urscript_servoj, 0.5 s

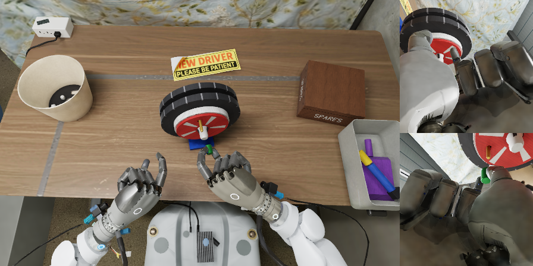R joints -84 -41 -20 -119 -122 -19 -44, 387 -18 218, 94 30 -15, 8 -64 -77, 13, tips -32 -161 231, -31 -183 231, -9 -152 134, 12 -153 130, 32 -156 123. L joints 80 67 42 -117 124 54 25, 375 135 185, 99 3 -12, 11 -69 71, 38, tips -56 145 228, -56 195 230, -23 155 128, -2 156 126, 18 165 120. Camera 163 4 823, 41 0 -91, 0 -100 0
servoj([-1.4626, -0.7185, -0.3573, -2.0851, -2.1219, -0.3237, -0.7722]) # right
rq_move(220) # right
set_thumb([-0.032, -0.161, 0.231]) # right
set_index([-0.031, -0.183, 0.231]) # right
set_middle([-0.009, -0.152, 0.134]) # right
set_ring([0.012, -0.153, 0.130]) # right
set_little([0.032, -0.156, 0.123]) # right
servoj([1.4023, 1.1668, 0.7288, -2.0349, 2.1662, 0.9470, 0.4325]) # left
rq_move(152) # left
set_thumb([-0.056, 0.145, 0.228]) # left
set_index([-0.056, 0.195, 0.230]) # left
set_middle([-0.023, 0.155, 0.128]) # left
set_ring([-0.002, 0.156, 0.126]) # left
set_little([0.018, 0.165, 0.120]) # left

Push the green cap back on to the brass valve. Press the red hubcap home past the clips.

servoj([-1.4022, -0.6915, -0.3823, -2.0645, -2.1239, -0.2863, -0.7504]) # right
rq_move(255) # right
servoj([1.4060, 1.1726, 0.7275, -2.0350, 2.1633, 0.9501, 0.4365]) # left
rq_move(145) # left
set_thumb([-0.055, 0.145, 0.228]) # left
set_index([-0.055, 0.194, 0.230]) # left
